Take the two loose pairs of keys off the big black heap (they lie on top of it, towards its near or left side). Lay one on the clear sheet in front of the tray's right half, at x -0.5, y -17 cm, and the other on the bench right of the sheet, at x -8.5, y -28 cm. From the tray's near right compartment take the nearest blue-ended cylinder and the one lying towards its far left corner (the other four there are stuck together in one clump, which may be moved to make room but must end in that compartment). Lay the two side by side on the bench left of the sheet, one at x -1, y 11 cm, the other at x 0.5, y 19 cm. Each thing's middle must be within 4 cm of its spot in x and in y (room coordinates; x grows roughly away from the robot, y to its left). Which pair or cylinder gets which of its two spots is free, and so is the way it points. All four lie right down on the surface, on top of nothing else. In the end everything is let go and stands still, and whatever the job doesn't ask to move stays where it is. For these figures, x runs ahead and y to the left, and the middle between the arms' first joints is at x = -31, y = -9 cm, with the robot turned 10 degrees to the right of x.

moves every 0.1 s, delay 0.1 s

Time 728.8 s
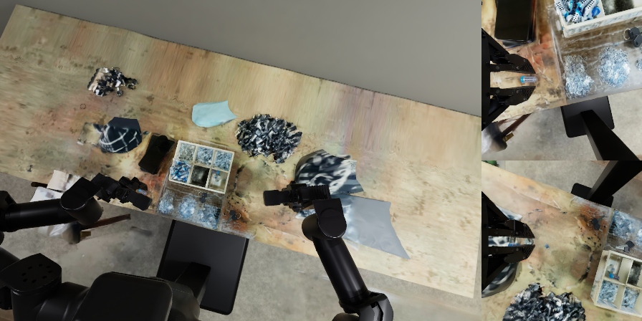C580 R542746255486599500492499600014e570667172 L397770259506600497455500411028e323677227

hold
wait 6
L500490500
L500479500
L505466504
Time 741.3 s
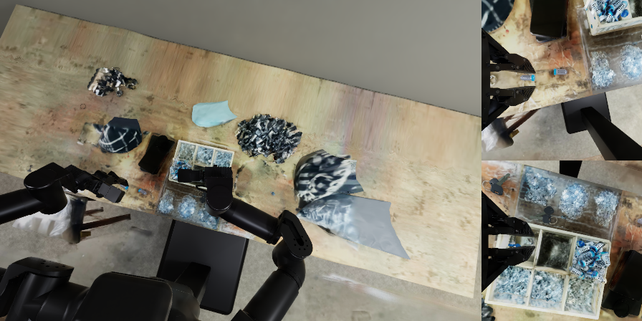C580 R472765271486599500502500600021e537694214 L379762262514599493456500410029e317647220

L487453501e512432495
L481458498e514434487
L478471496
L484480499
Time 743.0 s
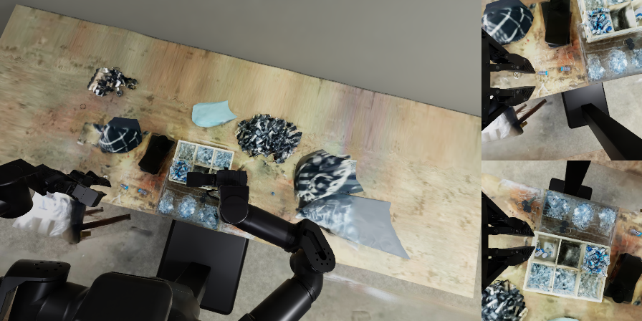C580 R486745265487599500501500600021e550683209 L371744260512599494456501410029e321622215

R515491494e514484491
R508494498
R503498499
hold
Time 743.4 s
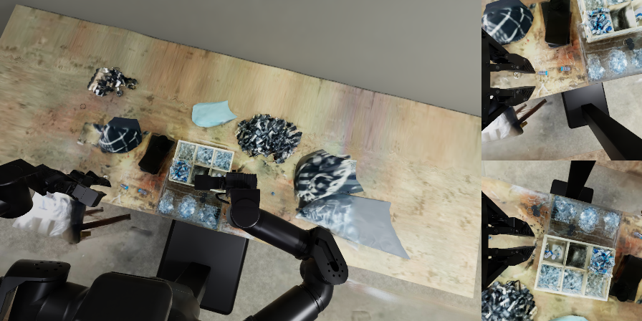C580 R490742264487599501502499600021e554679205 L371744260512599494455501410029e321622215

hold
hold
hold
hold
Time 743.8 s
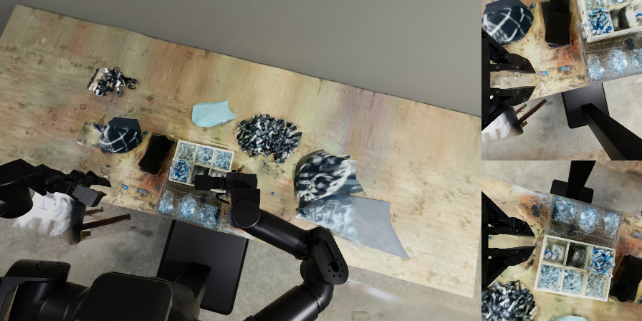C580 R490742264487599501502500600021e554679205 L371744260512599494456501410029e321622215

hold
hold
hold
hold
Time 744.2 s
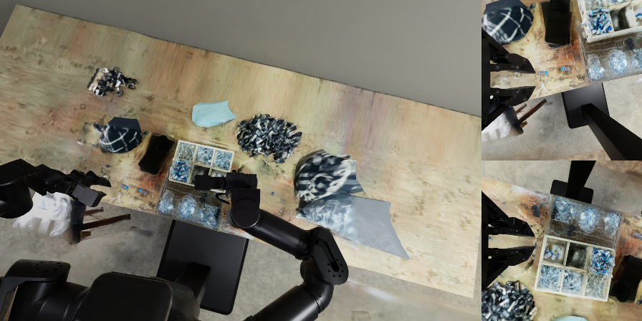C580 R490742263486599500502500600021e554679205 L371744260512599494456501410029e321622215

hold
hold
hold
hold
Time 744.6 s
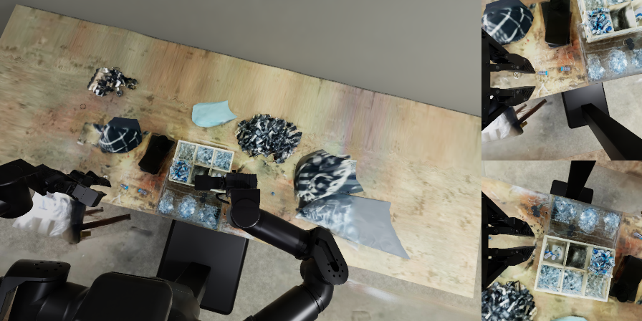C580 R490742263486599500502500600021e554679205 L371744260512599494455501410029e321622215

done
